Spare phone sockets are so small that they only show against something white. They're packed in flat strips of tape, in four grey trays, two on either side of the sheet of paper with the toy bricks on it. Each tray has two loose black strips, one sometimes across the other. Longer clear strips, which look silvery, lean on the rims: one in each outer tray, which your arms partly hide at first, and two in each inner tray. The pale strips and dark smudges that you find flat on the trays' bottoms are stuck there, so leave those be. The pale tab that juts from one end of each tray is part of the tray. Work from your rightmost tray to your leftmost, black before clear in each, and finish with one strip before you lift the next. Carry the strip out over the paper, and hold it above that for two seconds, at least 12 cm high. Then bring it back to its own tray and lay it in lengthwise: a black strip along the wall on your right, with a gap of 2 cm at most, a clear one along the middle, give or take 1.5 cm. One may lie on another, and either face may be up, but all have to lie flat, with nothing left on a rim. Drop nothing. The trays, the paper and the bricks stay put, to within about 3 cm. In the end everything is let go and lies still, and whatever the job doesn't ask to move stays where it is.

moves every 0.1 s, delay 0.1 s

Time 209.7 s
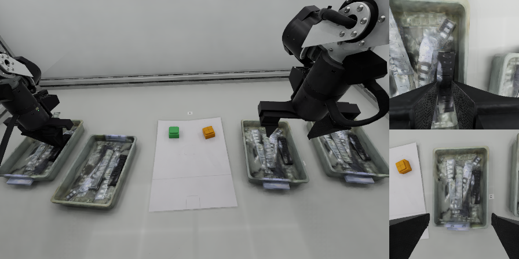C547 R550578319502598518600499491088 L399604335499600500600501494021

L500505499
L498503500500500500514
L497501501500500500509
L497501501500500500505
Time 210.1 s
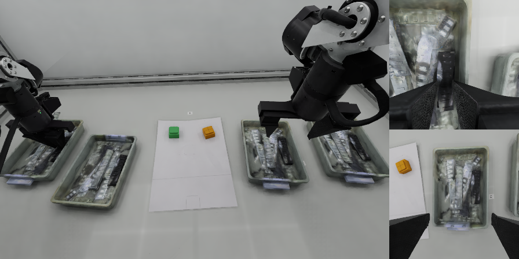C547 R550578319502598518600499491088 L399606334499600500600501494027

hold
hold
hold
L499492500
L499484500
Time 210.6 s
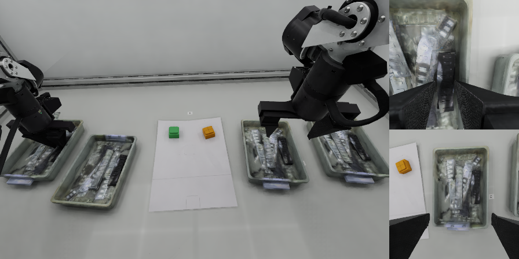C547 R550578319502598518600499491088 L399606335499600499600501494030

L495472505504498500506
L491463511509497500506
L485472519511496500500
L481487522510495500500
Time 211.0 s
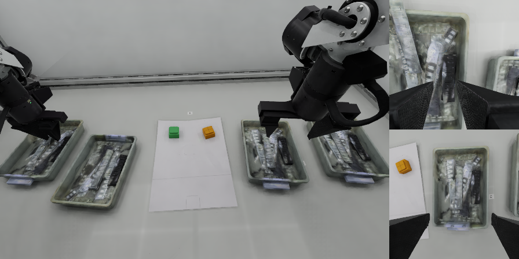C547 R550578319502598518600499491088 L397597337499600505600501497035

L481498522508496500500
L483502519507497500500
L486500516506497500500
L491498510504498500500
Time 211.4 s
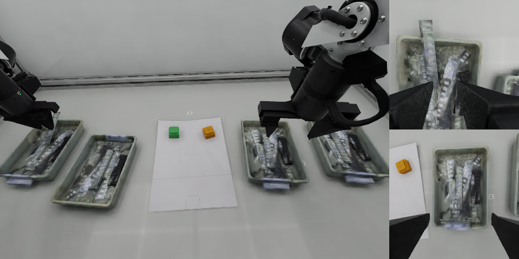C547 R550578319502598518600499491088 L390595344498599516600502502035

L493499508503499500500
L494499508503499499500
L493500508503498500500
L493500507503498500500
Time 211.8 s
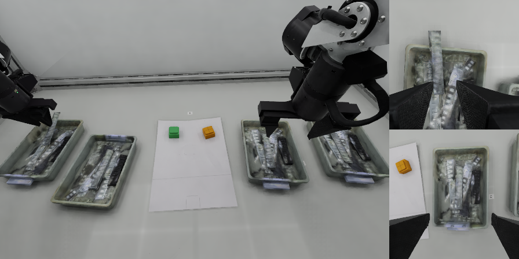C547 R550578319502598518600499491088 L388595347498598519600501503035

L494500507503499500500
L493500507503498500500
L493499507503498500500
L496499505
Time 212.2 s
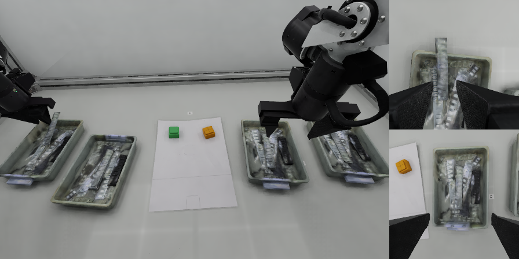C547 R550578319502598518600499491088 L386595350498597522600501505035

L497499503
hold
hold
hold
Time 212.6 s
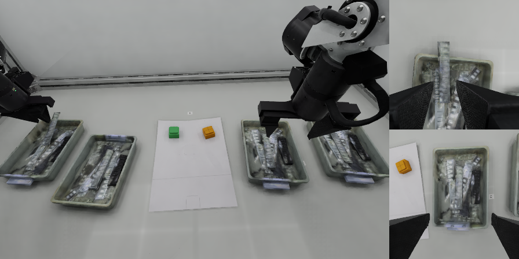C547 R550578319502598518600499491088 L385595351498597523600501506035

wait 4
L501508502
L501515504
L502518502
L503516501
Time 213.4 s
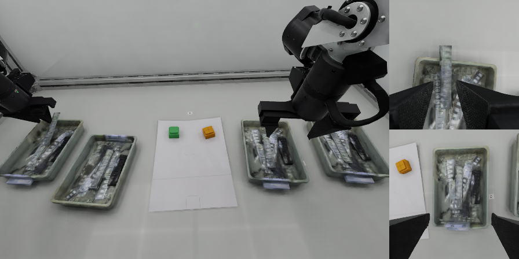C547 R550578319502598518600499491088 L384598352497597525600501507035

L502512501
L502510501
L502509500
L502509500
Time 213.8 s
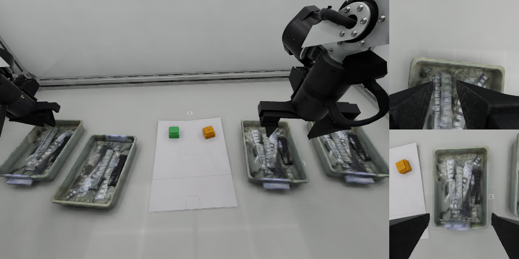C547 R550578319502598518600499491088 L384602353497597525600501507035

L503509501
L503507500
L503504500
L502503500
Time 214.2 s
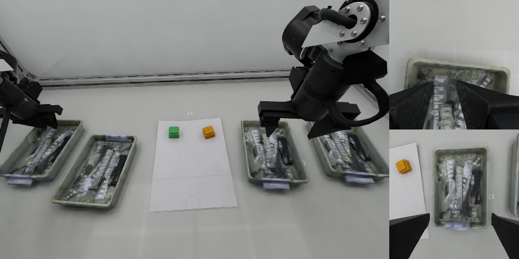C547 R550578319502598518600499491088 L384604353497597524600501507035

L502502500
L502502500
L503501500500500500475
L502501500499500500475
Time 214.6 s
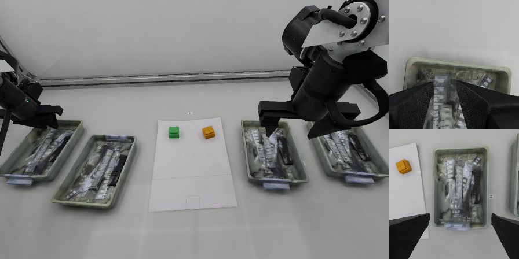C547 R550578319502598518600499491088 L384605354497597524600501507030

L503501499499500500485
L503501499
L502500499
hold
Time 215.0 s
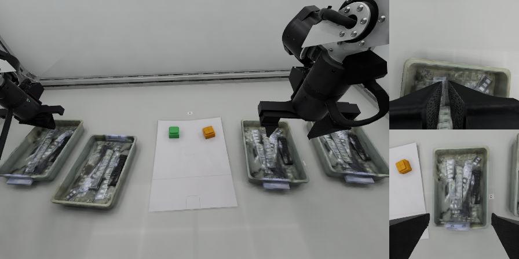C547 R550578319502598518600499491088 L385605354498597524600501507010

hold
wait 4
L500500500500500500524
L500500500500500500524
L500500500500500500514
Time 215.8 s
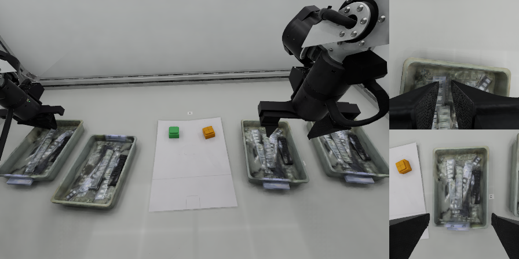C547 R550578319502598518600499491088 L385605354498597524600501507026

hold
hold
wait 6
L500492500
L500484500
